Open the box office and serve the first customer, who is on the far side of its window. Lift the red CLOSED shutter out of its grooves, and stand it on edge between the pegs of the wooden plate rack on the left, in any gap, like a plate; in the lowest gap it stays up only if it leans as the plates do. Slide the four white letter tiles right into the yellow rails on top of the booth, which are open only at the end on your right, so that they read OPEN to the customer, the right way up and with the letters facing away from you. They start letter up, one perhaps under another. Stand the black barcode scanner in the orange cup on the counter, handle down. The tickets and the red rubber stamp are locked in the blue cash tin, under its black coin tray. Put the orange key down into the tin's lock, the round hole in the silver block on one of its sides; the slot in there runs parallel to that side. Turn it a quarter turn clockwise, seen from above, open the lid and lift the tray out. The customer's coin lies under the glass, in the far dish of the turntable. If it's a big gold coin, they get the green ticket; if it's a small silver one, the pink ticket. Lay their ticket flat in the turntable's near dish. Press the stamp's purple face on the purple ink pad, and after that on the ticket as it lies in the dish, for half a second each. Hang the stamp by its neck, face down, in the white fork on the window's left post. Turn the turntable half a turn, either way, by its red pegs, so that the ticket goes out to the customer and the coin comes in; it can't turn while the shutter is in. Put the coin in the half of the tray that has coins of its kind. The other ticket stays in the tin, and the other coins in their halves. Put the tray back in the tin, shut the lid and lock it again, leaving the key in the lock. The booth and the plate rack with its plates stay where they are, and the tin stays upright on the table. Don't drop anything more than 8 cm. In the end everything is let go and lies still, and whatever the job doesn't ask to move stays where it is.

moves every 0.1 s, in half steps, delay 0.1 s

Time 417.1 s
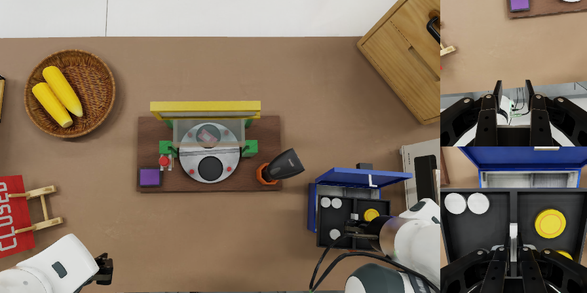C582 R587682229498600502600502493009e572594110 L440645215499600500600501492035e428589097

R539520508
R523534513
R516548520
R516560525488498505491
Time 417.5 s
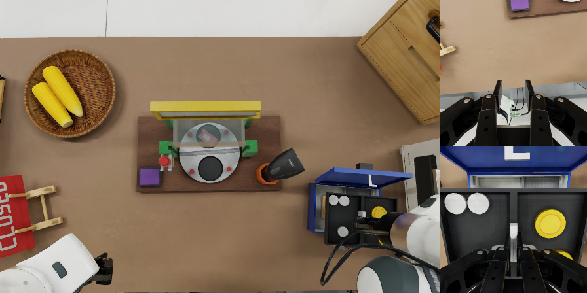C582 R590684230497600502600503493009e574592114 L440645215499600500600501492035e428589097

R514566524481498510491
R514560524479498513491
R511552525481498514491
R509544521484498512491
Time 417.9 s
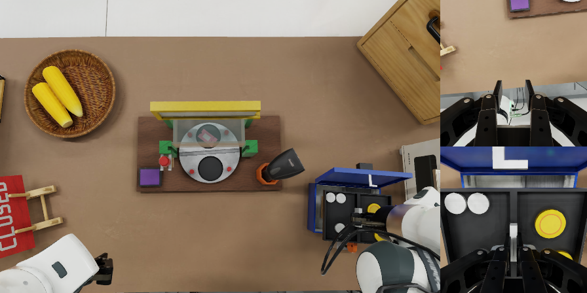C582 R591691231493600495600506493009e577589121 L440645215499600500600501492035e428589097

R506540517485498510491
R505536512486498508491
R504534509487498507491
R505534507487498507491
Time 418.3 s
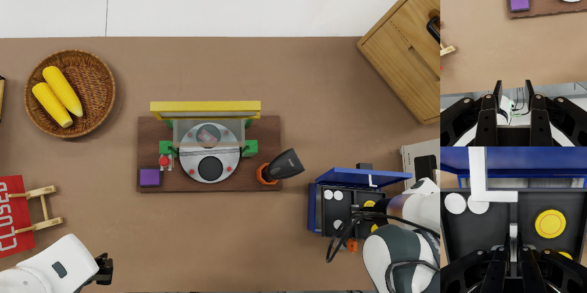C582 R590694233489599490599510493009e582587128 L440645215499600500600501492035e428589097

R506532506490498506491
R507526504491498504491
R507520504494498503491
R509516505
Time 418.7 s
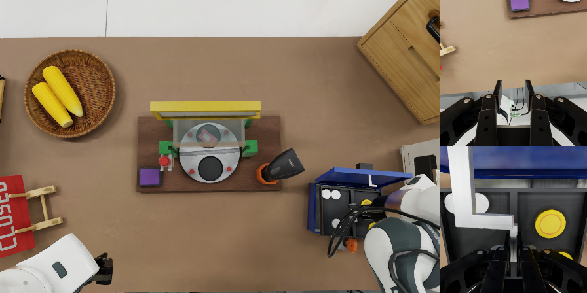C582 R590696233487598487599513493009e584586131 L440645215499600500600501492035e428589097

R510514503
R511514501
R508514502
R505512503
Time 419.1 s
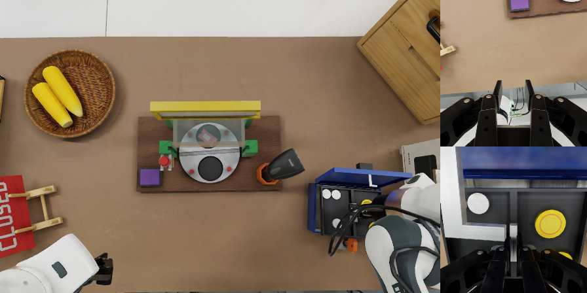C582 R591697233487598486599512493009e585585132 L440645215499600500600501492035e428589097

R501506503
hold
hold
hold
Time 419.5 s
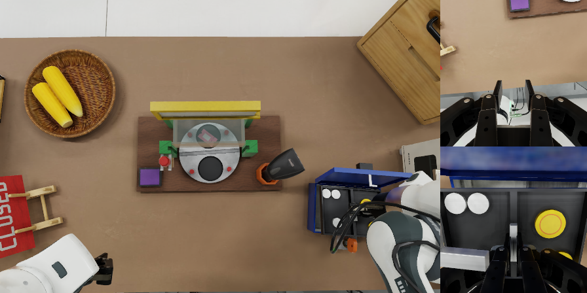C582 R591698234486598485599514493009e587585134 L440645215499600500600501492035e428589097

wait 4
R502506497
R502514497499502497491
R503520495
R503526495
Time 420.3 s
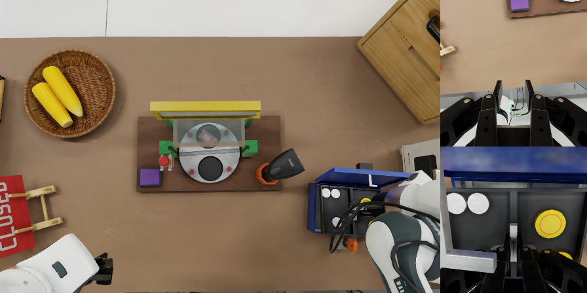C582 R591698234486598485599513494009e587585134 L440645215499600500600501492035e428589097

R503528495
R503528495496502500491
R500522496
R499518497
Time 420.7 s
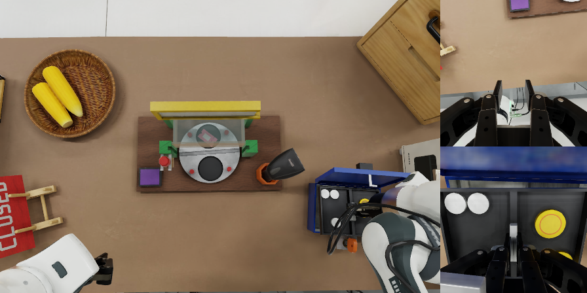C582 R591701233487598485599512494009e587585135 L440645215499600500600501492035e428589097

R500514500
R500510500
R505510503
R508508507
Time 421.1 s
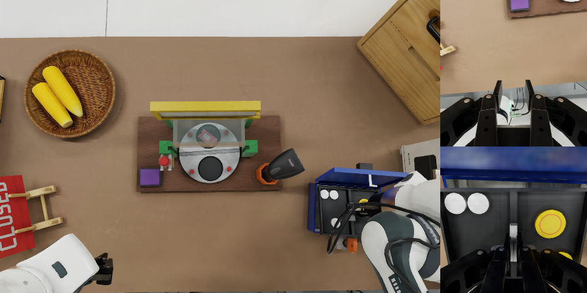C582 R591702233487598484599512495009e588585136 L440645215499600500600501492035e428589097

R512508511
R513508514
R512506516
R516506516
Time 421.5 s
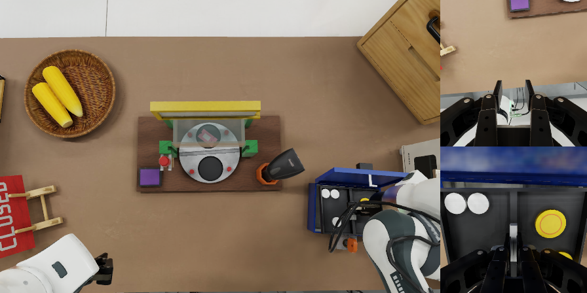C582 R592702234487598484599512495009e589585137 L440645215499600500600501492035e428589097

R516504513
R516504513
R517504511
R517502511
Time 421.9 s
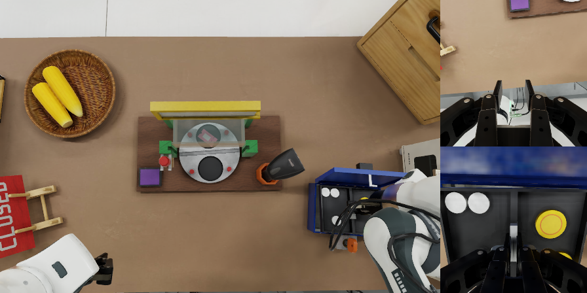C582 R592703234487598484599513494009e589585138 L440645215499600500600501492035e428589097

R515508510508504493491
R511514509516504488491
R510518506520504484491
R508520502525504480491
R505516498524504481491
R504514497522504485491
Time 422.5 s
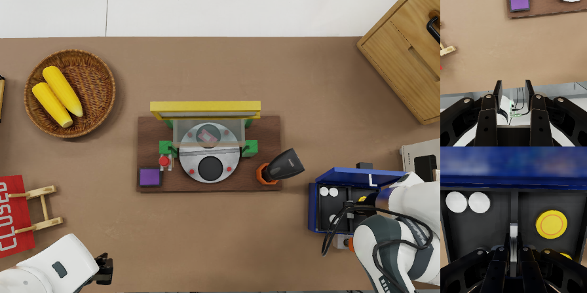C582 R592706235493599489600507495009e587585135 L440645215499600500600501492035e428589097

R504508497519506490491
R500508496513506493491
R499510493509506496491
R498510492505506498491
